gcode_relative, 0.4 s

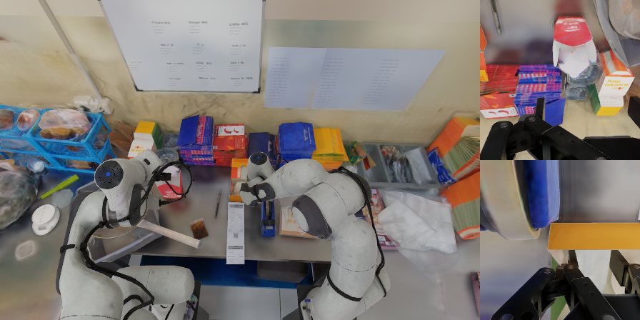R 484 -21 30, 5 0 -100, 3 100 0, 40. L 352 364 398, 51 3 -86, -1 100 3, 88. Camera -141 23 1230, 57 3 -82, 4 -100 -1

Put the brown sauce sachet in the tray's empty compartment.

T1 G91 G1 X0.2 Y-0.8 Z0.0 A0.0 B0.0 C0.0 S40.7
